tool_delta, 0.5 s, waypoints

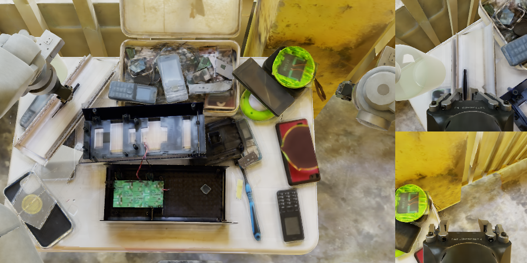R 355 1117 418, 14 94 31, 91 0 -42, 59. L -314 1209 462, 9 99 14, 84 0 -54, 16. Camera 1244, 0 96 29, 100 0 0

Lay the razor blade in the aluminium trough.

R500500500500500500501 L508502459499500505501
